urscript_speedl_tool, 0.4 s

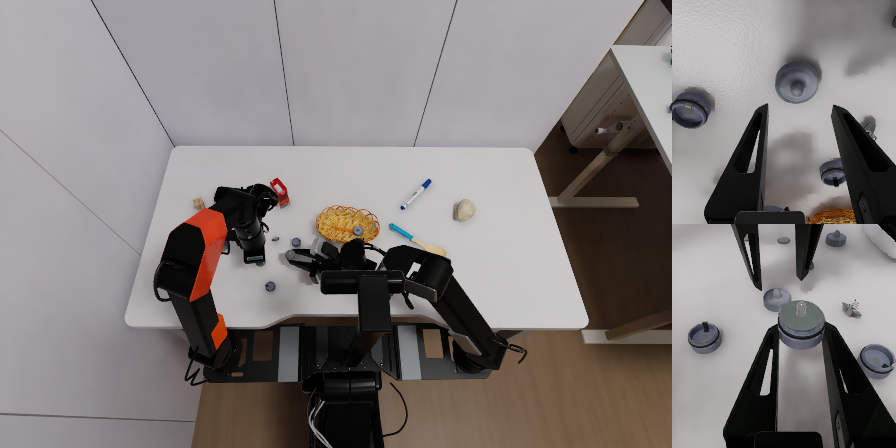R -106 883 398, -95 16 27, 27 0 96, 26. L -199 896 409, 0 100 -1, -15 1 99, 40. Camera 937, 1 87 49, 100 -1 0

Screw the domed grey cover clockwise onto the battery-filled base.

speedl(in_tool([0.000, 0.000, 0.000, 0.00, 0.00, 0.00]), a=5) # right
rq_move(254) # right
speedl(in_tool([0.005, 0.002, 0.045, 0.00, 0.00, 0.00]), a=5) # left
rq_move(144) # left
